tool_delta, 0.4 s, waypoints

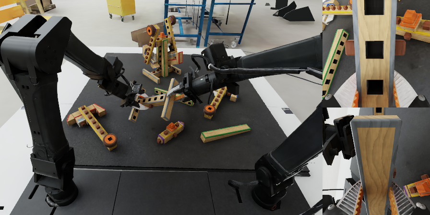R 48 370 501, -79 57 21, 61 77 21, 31. L -61 446 560, 81 59 6, -24 42 -87, 31. Camera 557, 0 64 77, 100 -1 0

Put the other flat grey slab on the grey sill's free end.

R504495506501501499489 L523497501500509503488
